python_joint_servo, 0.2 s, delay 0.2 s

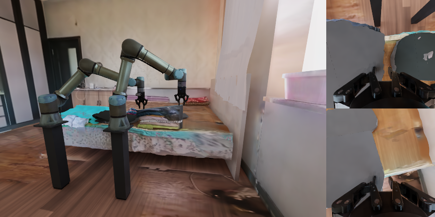R joints 26 -76 104 -122 -85 -230, 390 -737 240, 11 -2 -99, -22 -98 -1, 44. L joints 28 -46 68 -113 -89 -57, 479 -308 178, 3 0 -100, 8 100 0, 44. Camera -887 -803 438, 97 18 -18, 19 -98 0
right.servo_j([0.456, -1.318, 1.819, -2.135, -1.483, -4.017])
right.gripper.move(0.044)
left.servo_j([0.483, -0.809, 1.188, -1.975, -1.548, -0.991])
left.gripper.move(0.044)

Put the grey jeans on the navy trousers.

right.servo_j([0.457, -1.315, 1.822, -2.142, -1.483, -4.015])
left.servo_j([0.484, -0.804, 1.186, -1.978, -1.548, -0.991])
